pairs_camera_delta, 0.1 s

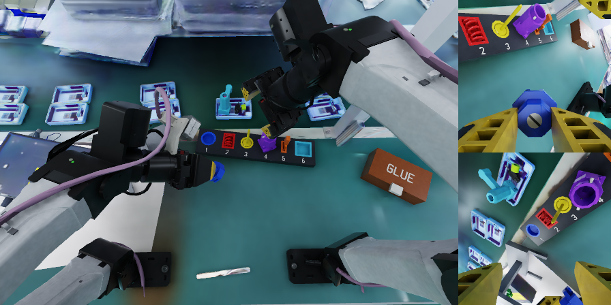R 62 -85 486, -35 14 92, 49 87 5, 65. L -47 32 481, 76 6 65, 64 10 -76, 28. Camera 590, 0 -41 -91

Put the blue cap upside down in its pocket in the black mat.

R: position x=-8 y=-9 z=-27 rotation rx=+4.6 ry=-13.9 rz=+3.0 grip=+1 | L: position x=+18 y=-45 z=-35 rotation rx=-1.4 ry=+14.1 rz=-6.9 grip=-28
